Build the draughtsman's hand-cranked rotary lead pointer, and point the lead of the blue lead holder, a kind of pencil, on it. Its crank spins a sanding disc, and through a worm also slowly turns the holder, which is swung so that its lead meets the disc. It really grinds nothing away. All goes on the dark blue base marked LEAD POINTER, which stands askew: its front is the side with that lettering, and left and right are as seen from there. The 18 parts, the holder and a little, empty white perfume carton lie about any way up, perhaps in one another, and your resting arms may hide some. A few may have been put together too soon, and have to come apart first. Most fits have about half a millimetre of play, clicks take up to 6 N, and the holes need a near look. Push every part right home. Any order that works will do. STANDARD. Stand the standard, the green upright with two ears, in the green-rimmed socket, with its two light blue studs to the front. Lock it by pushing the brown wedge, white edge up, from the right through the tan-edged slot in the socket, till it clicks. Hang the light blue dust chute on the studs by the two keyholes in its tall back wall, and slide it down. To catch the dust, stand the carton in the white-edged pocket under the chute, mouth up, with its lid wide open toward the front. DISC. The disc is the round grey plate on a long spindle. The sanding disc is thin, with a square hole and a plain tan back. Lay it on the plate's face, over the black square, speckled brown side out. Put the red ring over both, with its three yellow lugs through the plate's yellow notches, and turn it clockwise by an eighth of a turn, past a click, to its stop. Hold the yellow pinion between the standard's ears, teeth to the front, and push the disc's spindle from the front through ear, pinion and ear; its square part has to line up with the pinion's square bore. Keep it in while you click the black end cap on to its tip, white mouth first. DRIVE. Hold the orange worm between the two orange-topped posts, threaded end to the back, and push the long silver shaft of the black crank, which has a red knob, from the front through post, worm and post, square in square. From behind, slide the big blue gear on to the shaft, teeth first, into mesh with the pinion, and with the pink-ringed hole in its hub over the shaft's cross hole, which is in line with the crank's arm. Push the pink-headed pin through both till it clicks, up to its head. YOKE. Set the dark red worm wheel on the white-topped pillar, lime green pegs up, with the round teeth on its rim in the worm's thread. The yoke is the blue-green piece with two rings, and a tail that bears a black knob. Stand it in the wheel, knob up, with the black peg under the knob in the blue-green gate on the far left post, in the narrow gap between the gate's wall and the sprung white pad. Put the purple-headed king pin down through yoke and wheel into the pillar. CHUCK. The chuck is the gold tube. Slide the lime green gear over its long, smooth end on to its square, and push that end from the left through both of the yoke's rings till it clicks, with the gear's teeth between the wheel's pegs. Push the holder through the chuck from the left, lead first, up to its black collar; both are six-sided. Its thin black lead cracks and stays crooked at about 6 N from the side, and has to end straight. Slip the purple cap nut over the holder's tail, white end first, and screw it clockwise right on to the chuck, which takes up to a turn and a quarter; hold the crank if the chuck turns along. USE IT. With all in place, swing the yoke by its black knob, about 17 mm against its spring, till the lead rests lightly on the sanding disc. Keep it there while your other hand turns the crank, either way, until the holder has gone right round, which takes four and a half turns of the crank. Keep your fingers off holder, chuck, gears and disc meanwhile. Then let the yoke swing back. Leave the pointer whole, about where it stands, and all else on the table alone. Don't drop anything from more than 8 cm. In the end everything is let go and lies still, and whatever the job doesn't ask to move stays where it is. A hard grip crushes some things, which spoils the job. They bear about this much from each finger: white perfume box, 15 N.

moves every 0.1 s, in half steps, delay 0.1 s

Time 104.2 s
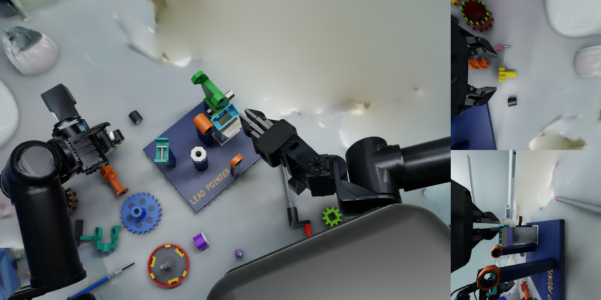C576 R508691315441541570424501435011e615627276 L426713303489596525586496551068e439648217

L504510508e482486511
L503508510496498499500e477484511
L494508500
hold
hold
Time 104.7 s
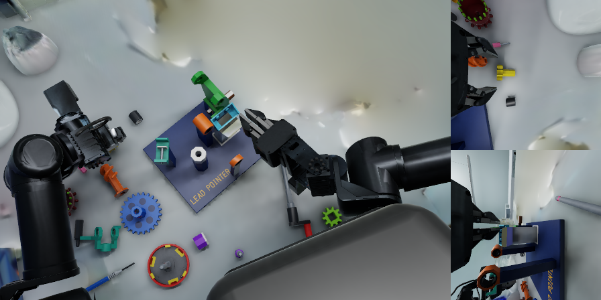C576 R508691315441541570424501435011e615627276 L426715304490597522585497552068e436646219

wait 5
L499504502
L499508502
L499510502
L499512502
L499508502e485492501
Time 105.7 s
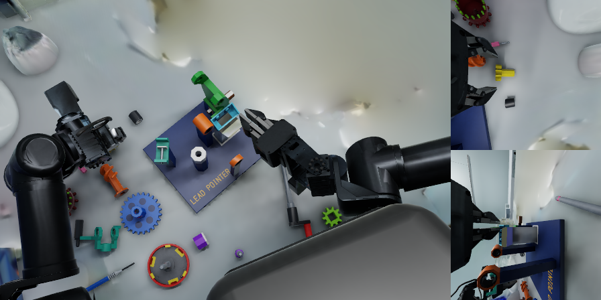C576 R508691315441541570424501435011e615627276 L426717305490597522585497552068e436645219

L499508502e485492501
L494510500
L499510502
L497510503
L499508502
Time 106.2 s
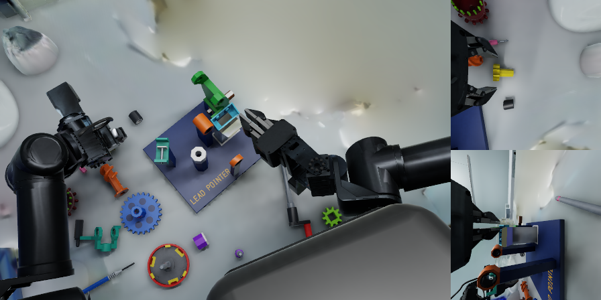C576 R508691315441541570424501435011e615627276 L425719305490597522585497552068e434644220

L499508502
L499510502
L499510502
L499510502
L501510504
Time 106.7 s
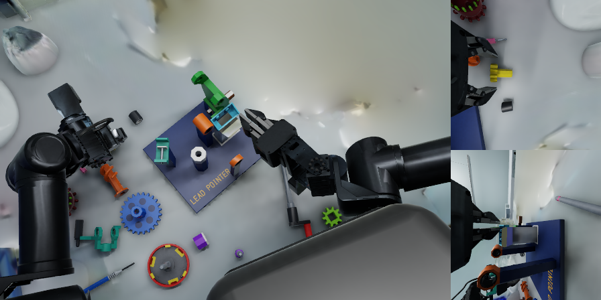C576 R508691315441541570424501435011e615627276 L425721306490597522585497552068e434644221

L501510504
L503510503
L503510503
L503512503e492492506
L503510503e492492506
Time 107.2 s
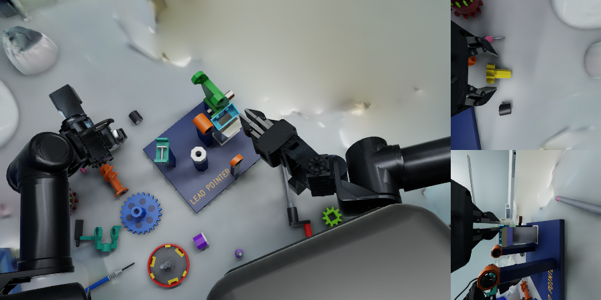C576 R508691315441541570424501435011e615627276 L425724307490597523585497552068e434643222

L496506499
hold
hold
hold
hold
L500500500501498498460
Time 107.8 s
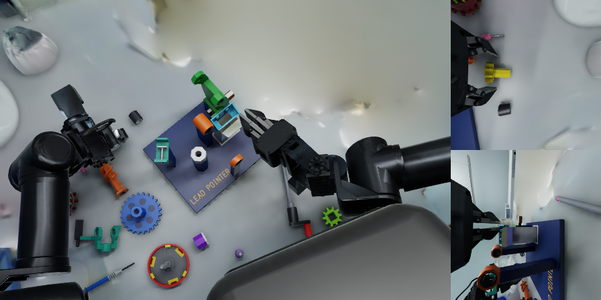C576 R508691315441541570424501435011e615627276 L425725307490597522585497552068e433642222

L500500500501498498460
L500500500500500500464
L500502500500500500476
L502500501500500500476
L503500499498500499476
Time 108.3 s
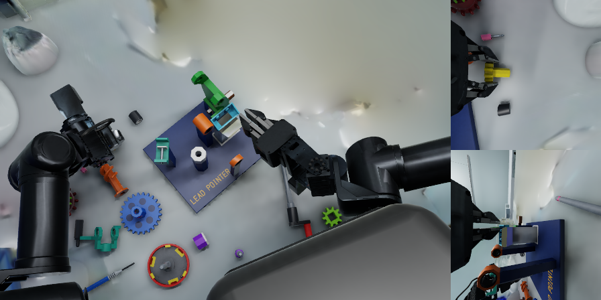C576 R508691315441541570424501435011e615627276 L425725307490597523585496553046e433642222

hold
hold
hold
hold
L501480498
L501458498
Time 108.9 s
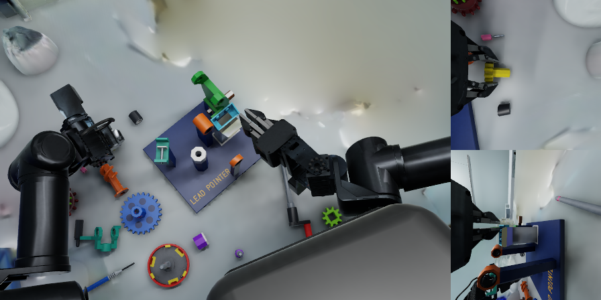C576 R508691315441541570424501435011e615627276 L425724306490597521585497553046e433642222

L493434478504506501490
L485422452504512501490
L479440438504514501490
L481456439504514501490
L485468440501514503490
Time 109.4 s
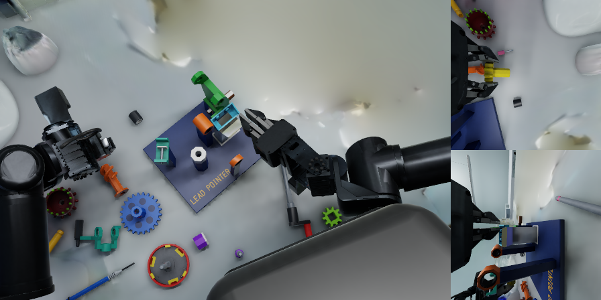C576 R508691315441541570424501435011e615627276 L423708295493597524590496543046e427643209

L483484437501516503490
L483496431503518503490e451478426
L483502431501516503490e449470426
L485520432501516504490
L491532440501514503490
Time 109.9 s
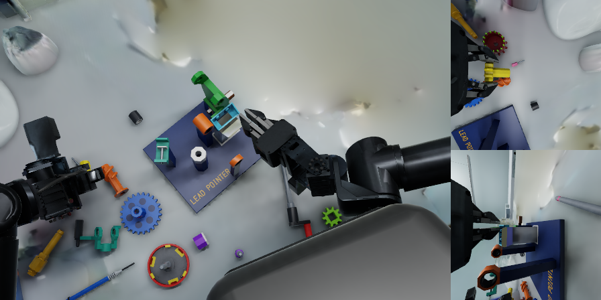C576 R508691315441541570424501435011e615627276 L420707281495596527595496531046e419640195

L494534443499514502490
L496522463500508500490
L498524476500506500490
L499526485e489488488
L499526485
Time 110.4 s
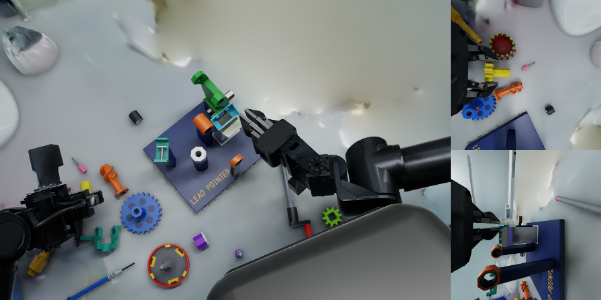C576 R508691315441541570424501435011e615627276 L419714272497596528597496524046e415637185

L496522486499504502490
L498518489
L498514493
L498512495
L498510495
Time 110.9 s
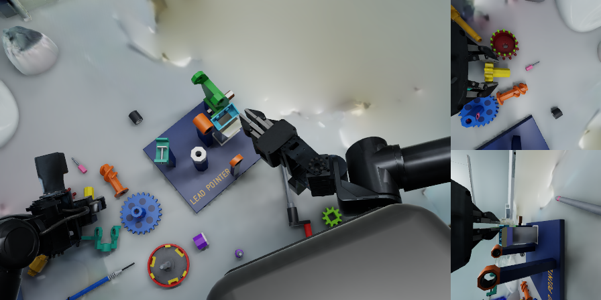C576 R508691315441541570424501435011e615627276 L418719269497596528598497522046e415636184

L498510493
L498510493500502500490
L498510495
L499504497
hold
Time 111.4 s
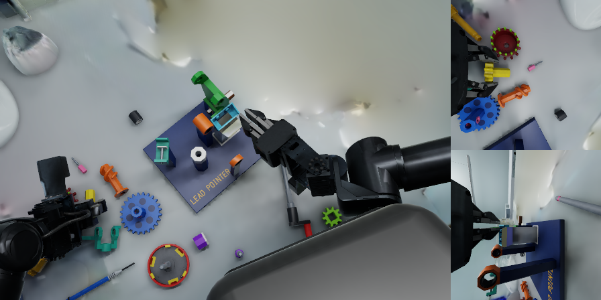C576 R508691315441541570424501435011e615627276 L418722268497596528598497521046e415636183

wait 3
L497502501
L499504502
L500508500
L499508502
L502510501
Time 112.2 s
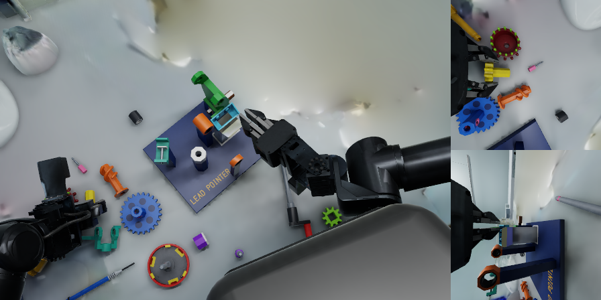C576 R508691315441541570424501435011e615627276 L418723268497596528598497521046e415636183

L501510503
L502510501
L501508503
L504506501
L504502501
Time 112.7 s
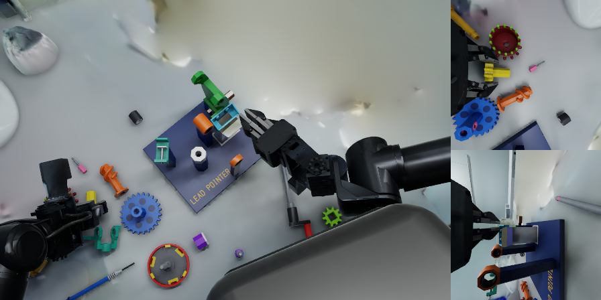C576 R508691315441541570424501435011e615627276 L418725268497596528598497521046e415636184

hold
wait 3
L502500501500500500514
L500500500500500500510
L500500500500500500507
hold
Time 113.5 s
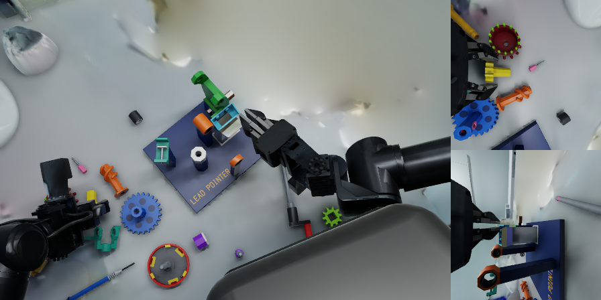C576 R508691315441541570424501435011e615627276 L418725268497596528598497521054e415636183

L499482496
L499466489
L493456489
L493456489
L496474494
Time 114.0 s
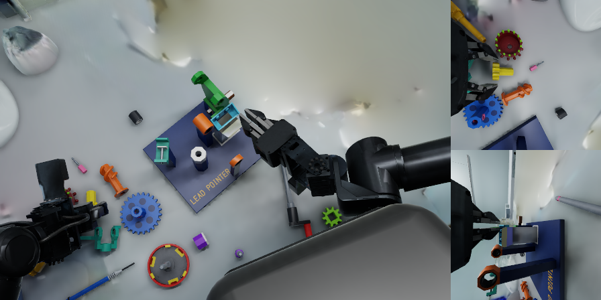C576 R508691315441541570424501435011e615627276 L419719266497596528598497521054e414635181

L494492498
hold
L496498501
L496496501
L496496501
hold
